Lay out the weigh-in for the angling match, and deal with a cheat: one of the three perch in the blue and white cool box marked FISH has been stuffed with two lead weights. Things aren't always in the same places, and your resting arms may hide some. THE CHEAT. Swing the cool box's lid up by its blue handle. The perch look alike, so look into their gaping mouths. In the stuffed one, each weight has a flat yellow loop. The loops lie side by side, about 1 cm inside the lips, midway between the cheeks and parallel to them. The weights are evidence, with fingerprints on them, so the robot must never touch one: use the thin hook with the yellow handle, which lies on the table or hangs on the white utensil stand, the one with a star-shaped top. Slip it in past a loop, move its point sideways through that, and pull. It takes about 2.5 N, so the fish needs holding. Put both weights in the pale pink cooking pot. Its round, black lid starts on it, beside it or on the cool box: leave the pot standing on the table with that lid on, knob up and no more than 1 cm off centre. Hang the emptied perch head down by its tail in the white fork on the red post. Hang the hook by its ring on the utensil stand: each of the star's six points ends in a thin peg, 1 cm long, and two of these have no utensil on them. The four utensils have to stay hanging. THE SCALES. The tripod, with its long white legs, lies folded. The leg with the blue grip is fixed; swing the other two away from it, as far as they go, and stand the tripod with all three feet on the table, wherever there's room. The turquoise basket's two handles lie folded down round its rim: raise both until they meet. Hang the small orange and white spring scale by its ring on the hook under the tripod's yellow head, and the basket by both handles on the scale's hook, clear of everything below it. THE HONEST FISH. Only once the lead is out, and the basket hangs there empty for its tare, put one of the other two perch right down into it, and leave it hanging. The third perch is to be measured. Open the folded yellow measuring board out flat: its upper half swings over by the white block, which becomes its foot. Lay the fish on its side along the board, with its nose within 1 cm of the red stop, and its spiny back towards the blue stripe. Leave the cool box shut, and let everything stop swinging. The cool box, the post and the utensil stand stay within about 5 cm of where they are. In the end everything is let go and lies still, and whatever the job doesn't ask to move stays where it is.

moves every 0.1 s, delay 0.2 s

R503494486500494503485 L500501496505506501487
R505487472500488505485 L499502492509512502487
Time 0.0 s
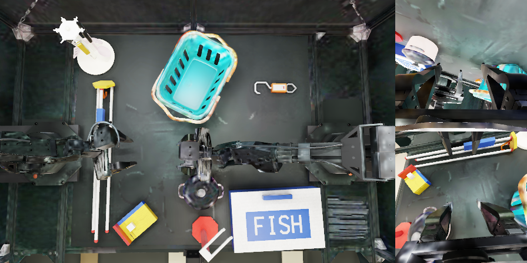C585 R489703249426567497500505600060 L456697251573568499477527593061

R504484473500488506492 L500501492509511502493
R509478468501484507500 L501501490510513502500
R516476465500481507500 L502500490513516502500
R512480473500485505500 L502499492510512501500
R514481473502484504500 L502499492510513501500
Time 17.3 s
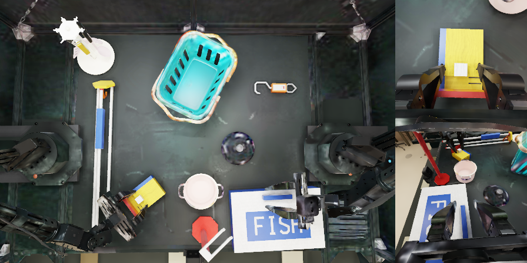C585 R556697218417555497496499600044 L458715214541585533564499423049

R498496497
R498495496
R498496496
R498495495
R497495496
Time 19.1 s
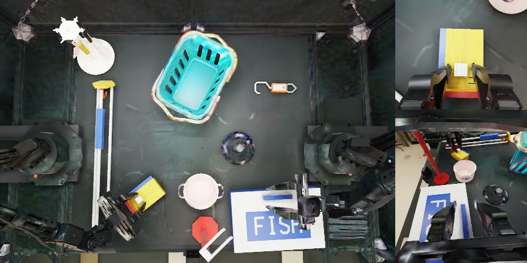C585 R556697218417555498497498600044 L458715214541585533564499423020

R497495495
R497495495
R498497497 L501494501495500506506
R499499499500500500500 L503487502490500512500
R499498499 L505482504486498516500
R499498499 L508480504484496517500
R499503496500499503500 L510479504484496516500
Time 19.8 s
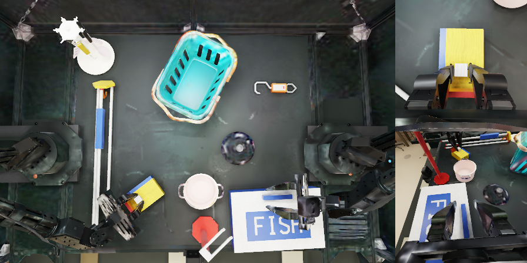C585 R556698218417556498496499600044 L457713215530592525562501421020

R498508493500499504500 L511478503484496516500
R499517495501499503486 L513480503484497516500
R499521496501498502486 L513481504484497516500
R499517497502498502492 L515483505484497516500
R499512498502498502500 L515486506485497517500
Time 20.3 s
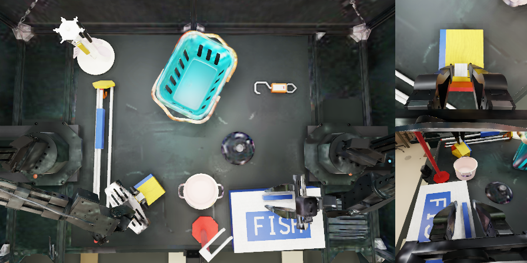C585 R556703217416555497497500600031 L461706218505600505562501422020

R499505499501499502500 L515488506485497517500
L516488507485497517500
R499499499 L516490507485498517500
R499498499 L517490508484498516500
R499498499 L517493509484498516500
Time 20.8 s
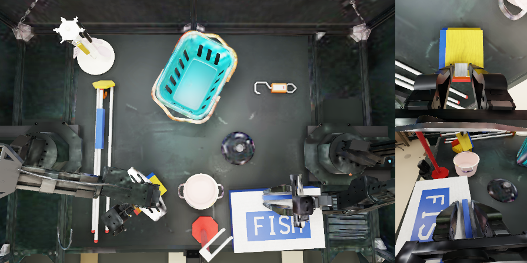C585 R556706216416555497496500600030 L466702222478596484563501423020

R499498500 L517495509485498517500
R499498499 L517497510485499517500
R499498499 L517500510485499517500
R499498499 L517502510485499516500
R499498499 L517506511485498516500
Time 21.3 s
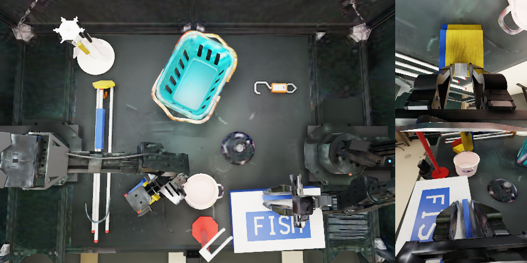C585 R556707216416555497496499600030 L470701225456583465563501423020

R499498499 L517508511485498516500
R499498499 L516510511486499516500
R499498499 L514510509489500512500
R499498499 L512511508492500508500
L510510506495500505500
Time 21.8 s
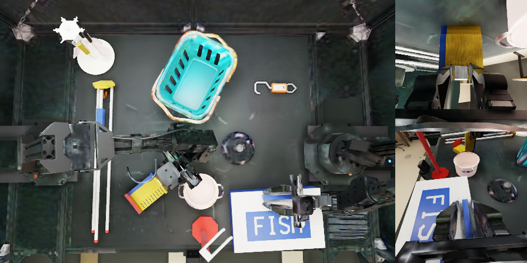C585 R556706216416554497496499600030 L477703230437557447565501424020

L509509506496500504500
L508499504496500501514
L506495503497499499514
L505493502498499498508
L504493501
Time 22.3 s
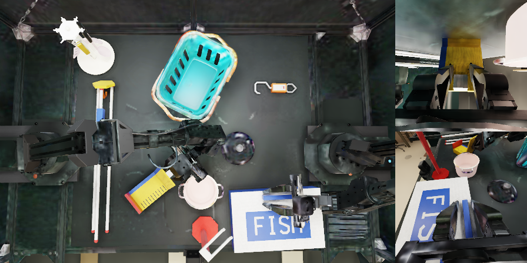C585 R556706216416554497496499600030 L479708232433551446564502423026

L504493501
L504493501
L509500506502498493500
L514507511506498488500
L516512514507497487500
L515512513507497487500
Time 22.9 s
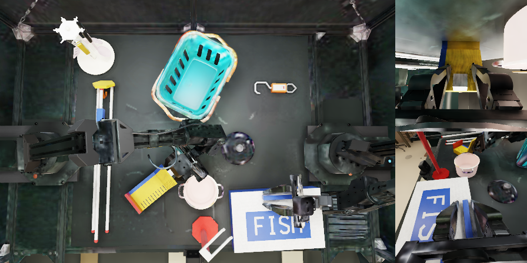C585 R556706216416554497496499600030 L481711233436556448565503424030

L513513511505498489500
L512513509503499491500
L514503511501499494500
L515497513500499497500
L515492513
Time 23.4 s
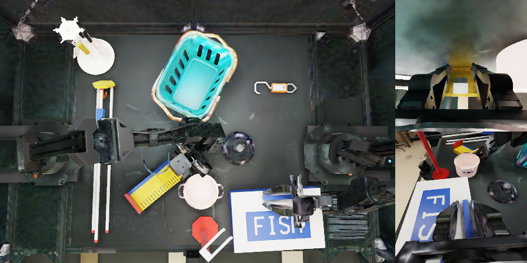C585 R556706216416554497496499600030 L485720237444568452566502425030

L513490511
L512489509
L511489508
L510489507
L509489507
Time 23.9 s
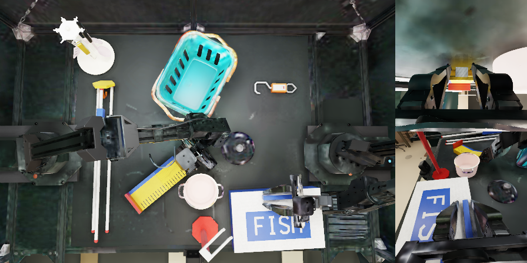C585 R556706216416554497496499600030 L489719241444568452566501425030

L509489508
L508489507
L506490505
L504492503
L504492502
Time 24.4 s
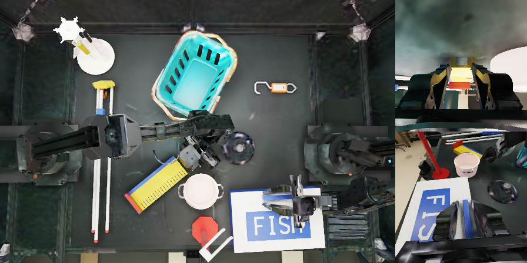C585 R556706216416554497496499600030 L491717243444568452566501425030

L504492502
L504492502
L503492502
L503492502
L504493502
L503493502
L503493502
L503494502
L503494502
L503494501
L503494501
L503494501
L502494501
L502494501
L502494501
L502494501
L502494501
L502495501
L502495502
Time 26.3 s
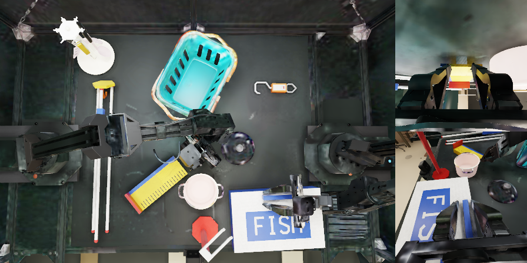C585 R556706216416554497496499600030 L492717243445568452566501425030

L502496501
L502496500
L502496500
L502496500
L502496500
L502496500
L502496500
L502497500
L501497500
L501497500
L501497500
L501497500
L501497500
L501498500
L501498500
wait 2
R500500500500500500495
R500500500500500500495
R500500499500500500494
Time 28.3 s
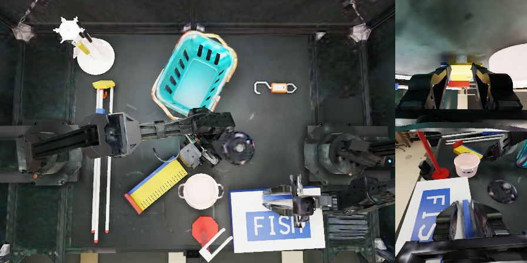C585 R556706216416554497496499600029 L492716244445568451567500425030

R500500500500500501494
R500500500501500500494
R500500500501500500494
R501501501500500500494
R500501500500500500494
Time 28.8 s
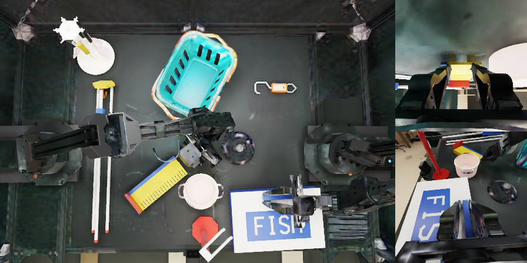C585 R556706216415553497496499600018 L492716244446568451567500425030

R500501500500500500494
R500500499500499500495
R500500499500499500495
R500501500500500500495
R500486497509500500507 L500480501502497499517
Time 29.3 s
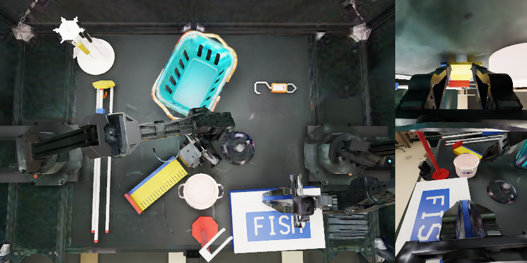C585 R556706216415553497496499600014 L492716244446568451567500425030

R500470495517500500500 L501459501504494499517
R501462491520501501500 L500463502508489498510
R501460488519502501500 L499479503511485499500
R500462486519502501500 L498492504512482499500
R500463483519502501500 L497497505513481499500
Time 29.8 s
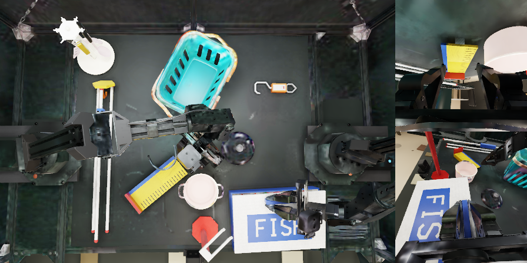C585 R556695214415551509494473596014 L494703244454574451575504435046

R500465480519502501500 L497498506513481499500
R499466478519503502500 L497498506513481499500
R499468474520502502500 L496498506513481499500
R499469472520502502500 L495498507512481499500
R499471469519501502500 L494498508512481498500
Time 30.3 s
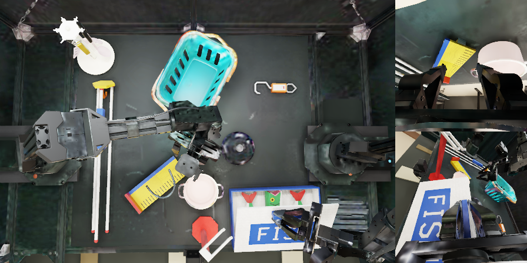C585 R557681206414544526494441581014 L494700246471585456592512462046

R500473467519501503500 L494499508512481498500
R500476465519501503500 L493499508512481498500
R500477463520501503500 L492500508512481499500
R500480461519500503500 L491500508511481499500
R500483460519500503500 L491500507511482498500
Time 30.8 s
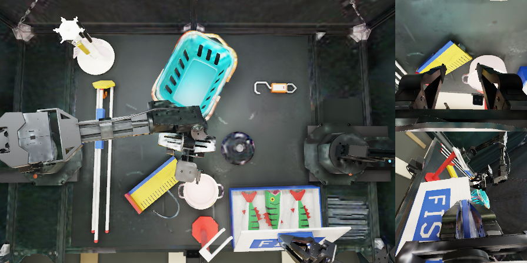C585 R557672193414531541495416554014 L492696250487593465599512496046

R501487459519499504500 L490500507511482497500
R500490458518499504500 L490501507511482497500
R501494458518499503500 L490500506511482497500
R501496457518498503500 L490501506511482497500
R502500458518498503500 L489501508510481497500
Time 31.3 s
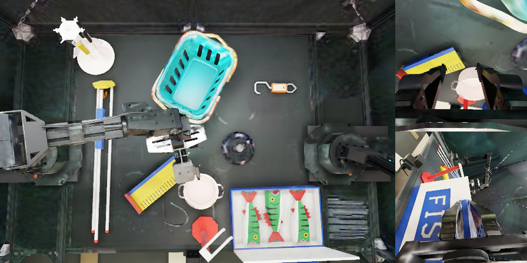C585 R557669177414513549498402521015 L488693255502598479596505529046

R502504458518498503500 L489501508510481496500
R501501472510499502500 L489500508510482496500
R501499485 L489500508510482496500
R501497493497499501507 L488501509510482495500
R501496495496499501500 L488501510510482494500
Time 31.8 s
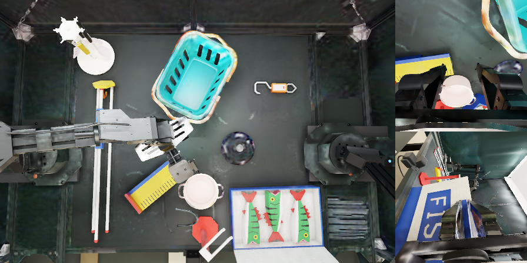C585 R558671164413498550500400495015 L484689259514599496581491558046

R501497495497498501500 L489501510509482494500
R501496496497498501500 L489500510509483494500
R501496497497499501500 L489502510508484495500
R501496497497499501500 L491503509507487496500
R501496496497499501500 L493505507506489497500
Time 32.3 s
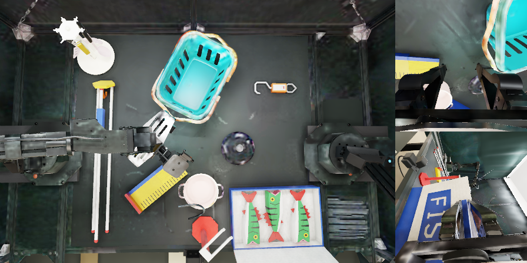C585 R558671164413498550500400495015 L479684264524596514557475578046

R501496496497499501500 L496507504504494499500
R501496496496499501500 L497508503504496499500
R501497497496499500500 L496508504504495499500
R501497497496499500500 L495507505504493499500
R501496497497499501500 L496507505504493499500
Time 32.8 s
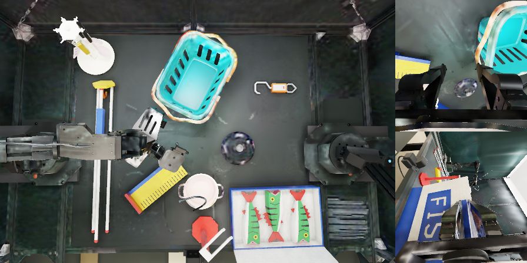C585 R558671164413498550500400495015 L476683267527594523543467584046

R501496497497499501500 L497507504504494499500
R501496497497499501500 L498508501503498500500
R501497497496499500500 L500509500
R501497497496499500500 L500510499502501502500
R501496497497499501500 L501510499501501503500
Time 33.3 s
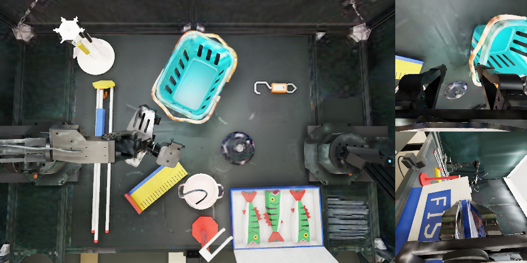C585 R558671164413498550500400495015 L475682268529592528534463586046

R501496497497499501500 L501510499501501503500
R501496497497499501500 L500511499501501503500
R501497497496499500500 L501510498501502503500
R501497497496499500500 L501510498501501502500
R501496497497499501500 L501510499501501503500
R501496497497499501500 L501511499501501503500
R501496497497499501500 L501511499501501503500
R501497497496499500500 L502510499501502502500
R501497497496499500500 L501511498501501503500
R501496497497499501500 L497508504504494499500
R501496497497499501500 L493505511506487496500
R501496497497499501500 L491503514508483494500
R501497497496499500500 L491504516509483494500
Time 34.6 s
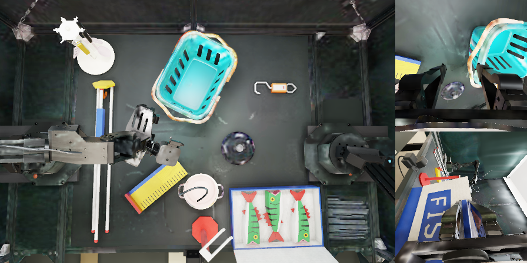C585 R558671164413498550500400495015 L473681270529590533524460588046

R501497497496499500500 L490504517509483494500
R501496497497499501500 L490505518509483494500
R501496497497499501500 L490505519509483494500
R501496497497499501500 L490505519509483494500
R501497497496499500500 L490505520509483494500
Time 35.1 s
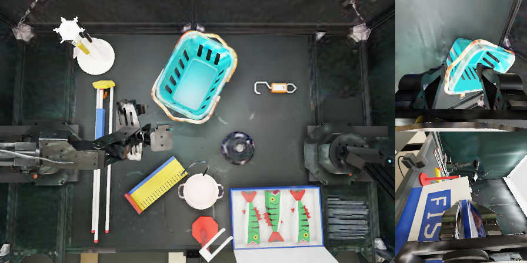C585 R558671164413498550500400495015 L468679278528582550489450586046

R501497497496499500500 L490504521510483494500
R501496497497499501500 L490505521510483494500
R501496497497499501500 L490505520510484494500
R501496497497499501500 L490506521510484494500
R501497497496499500500 L490507521510484494500
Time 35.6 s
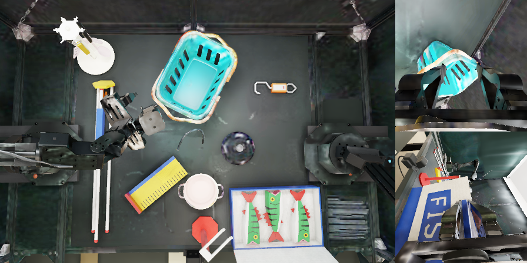C585 R558671164413498550500400495015 L463677287522571566456447572046

R501497497496499500500 L489508522511483495500
R501496497497499501500 L488509523511482495500
R501496497497499501500 L487508523511483495500
R501496497497499501500 L486508523511483494500
R501497497496499500500 L485509523511483494500
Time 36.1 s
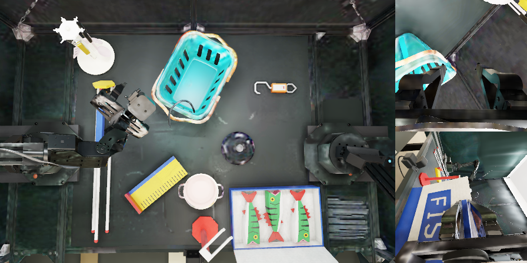C585 R558671164413498550500400495015 L458676295511560579429449549046

R501497497496499500500 L486509522511483494500
R501496497497499501500 L484510522511483495500
R501496497497499501500 L483510522512483495500
R501496497497499501500 L483511521512484495500
R501497497496499500500 L482511520512484495500
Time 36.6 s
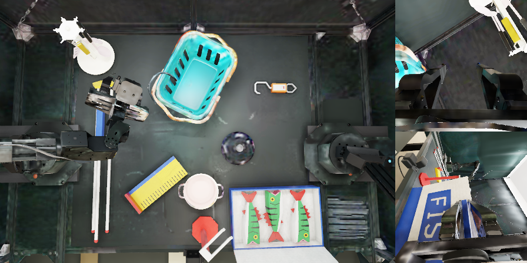C585 R558671164413498550500400495015 L451677304495548588411458518046

R501497497496499500500 L481511520512484495500
R501496497497499501500 L480512520512484495500
R501496497497499501500 L479513519513484495500
R501496497497499501500 L478514518513484496500
R501497497496499500500 L476515517513484496500
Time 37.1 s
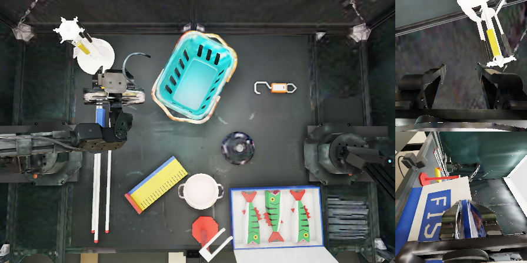C585 R558671164413498550500400495015 L442678312477536590404475486046

R501497497496499500500 L475515516513484497500
R501496497497499501500 L475516514512485498500
R501496497497499501500 L478515512510488499500
R501496497497499501500 L481513510509490500500
R501497497496499500500 L484512508507493502500
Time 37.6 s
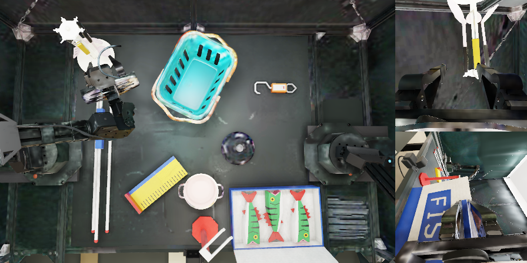C585 R558671164413498550500400495015 L432682318457525587410493458046

R501497497496499500500 L487512506505494503500
R501496497497499501500 L489510505504496503500
R501496497497499501500 L490510504504496503500
R501496497497499501500 L490510504504496503500
R501497497496499500500 L491510504504497504500
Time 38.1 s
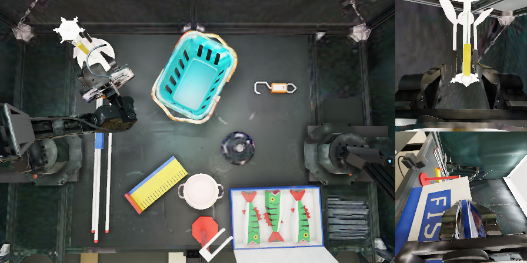C585 R558671164413498550500400495015 L427684320449520584415501447046

R501497497496499500500 L491510503503497504500
R501496497497499501500 L494508502502499504500
R501496497497499501500 L496507502501500505500
R501496497497499501500 L497507501500501505500
R501497497496499500500 L498506501500501505500
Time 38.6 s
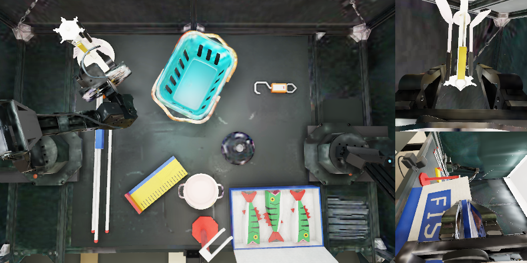C585 R558671164413498550500400495015 L425685321445518582418505443046

R501497497496499500500 L498506501500501505500
R501496497497499501500 L498506501500501505500
R501496497497499501500 L498507501500501505500
R501496497497499501500 L498507501500501505500
R501497497496499500500 L498507501500501506500
R501497497496499500500 L498507501499501506500
R501496497497499501500 L498506501499501506500
R501496497497499501500 L498506501500501505500
R501496497497499501500 L498506501500501505500
R501497497496499500525 L498506501500501505500
R501497497496499500525 L498506501500501505500
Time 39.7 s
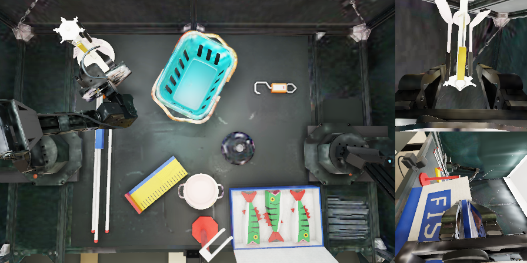C585 R558671164413498550500400495015 L425686321445517581418505443046

R501496497497499501515 L498506501500501505500
R500495497497499501500 L498506501499501506500
R500494497497499501500 L498506501499501506500
R500494497497499501500 L498506500500501505500
R500494497497499501500 L498506501500501505500
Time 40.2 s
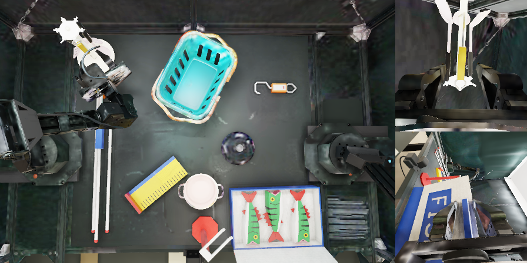C585 R558671164413499550499400496039 L425686321445517581418505443046

R508495484495498500521 L498504500500501504500
R515495471494498499521 L499503500500500503500
R520496462494498498512 L500501500500500501500
R515484472489496494500
R508471483484495490500 L500502501
R501461494480494487500 L495507507500505505500
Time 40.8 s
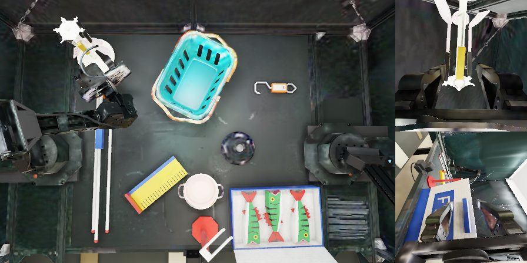C585 R564672154412504548495400499060 L424685320444519581419507442046

R499454501478494486500 L491512512500508508500
R498455507477494485500 L486512519500506508484
R496458512478495485500 L484511523500504507484
R495463519479497485500 L487510519499502506491
R492468525479498484500 L490510513499502505500
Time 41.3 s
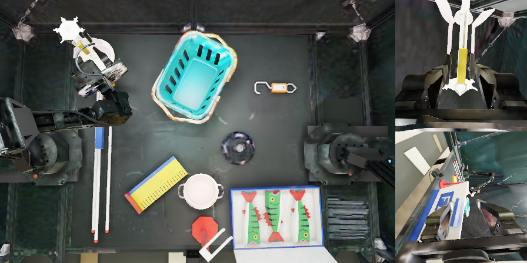C585 R565661153413532537473406520060 L422686325448517584416506447036

R493473530480499484500 L495510506499502505500
R494477533480499484500 L497509502499502506500
R497484535481499483500 L498509500499502506500
R499488536482499482500 L498508500499502506500
R502496535483499481500 L498508500499501505500
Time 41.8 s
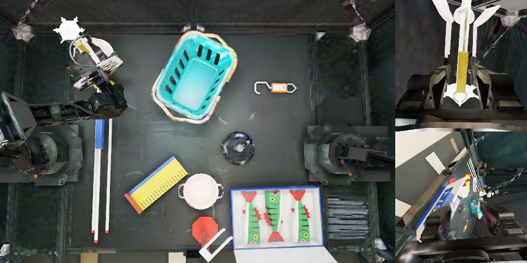C585 R563652166426564521448426542060 L419686329448516584416506447031

R505501533484499481500 L498508500499501505500
R508508527485497481500 L498508500499501505500
R510513522486496481500 L498508500498502506500
R511520514488496480500 L498508500498501506500
R511525508489496479500 L498509500499501505500
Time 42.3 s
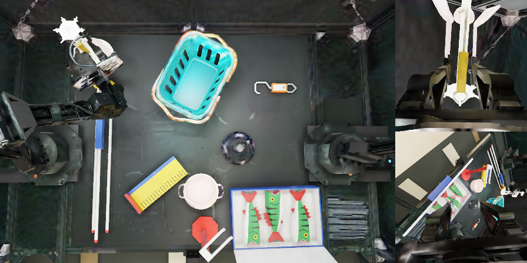C585 R566656179450586505427455552060 L419687329448516584416506447031

R508532503490498480500 L498508500499501505500
R505533500491499482500 L498508500499501506500
R502528499493500486500 L498508500499501506500
R501523498495502489500 L497508500499501506500
R500521498497503491500 L498508500499501505500
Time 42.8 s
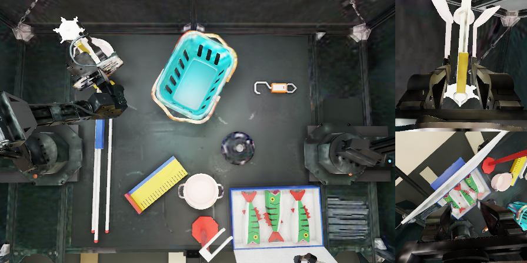C585 R570670182477597494416484551060 L419687329448516584416506447031

R498518498498503493500 L498508500499501505500
R497515499498502494500 L498508500499501505500
R497512499497502495500 L498508500499501505500
R497509498497502497500 L498508500499501505500
R497508498498502497500 L498508500499501505500
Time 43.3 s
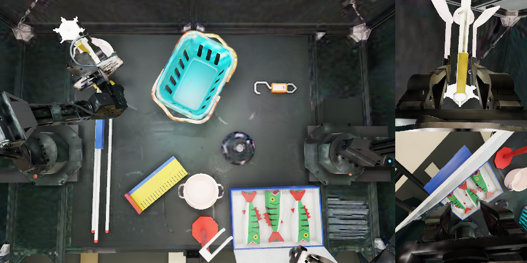C585 R571678182489599493416494554060 L419687329448516584416506447031

R498508498498501497500 L498508500499501505500
R497507499498502497500 L498508500499501505500
R496506499498502498500 L498505500499501504500
R496503499 L498503500499501503500
R497501498 L499502500
